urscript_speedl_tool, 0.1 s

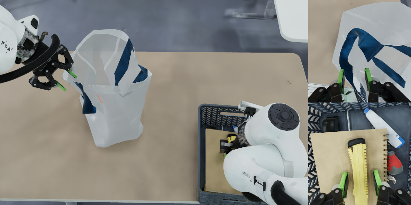R 245 977 475, -10 97 24, 99 12 -8, 45. L -254 816 633, 43 90 9, 65 -38 66, 40. Camera 1045, 0 83 56, 100 0 0

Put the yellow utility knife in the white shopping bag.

speedl(in_tool([-0.004, 0.010, -0.005, 0.00, 0.00, 0.00]), a=5) # right
rq_move(108) # right
speedl(in_tool([-0.005, -0.001, 0.004, 0.03, -0.02, -0.01]), a=5) # left
rq_move(128) # left
